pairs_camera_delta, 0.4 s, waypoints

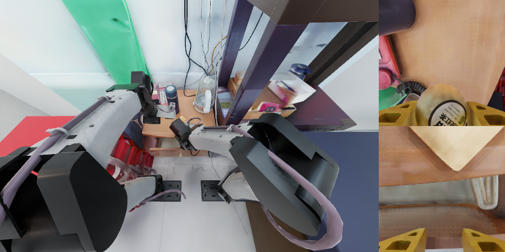R 4 98 590, 1 21 98, 100 1 -1, 28. L -158 -50 525, 1 14 99, 3 99 -14, 34. Camera 914, -1 -52 -85

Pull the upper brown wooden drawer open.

R: position x=-2 y=-7 z=+4 rotation rx=-0.4 ry=+0.1 rz=-0.7 grip=+1 | L: rotation rx=+0.0 ry=-0.1 rz=+0.1 grip=-3
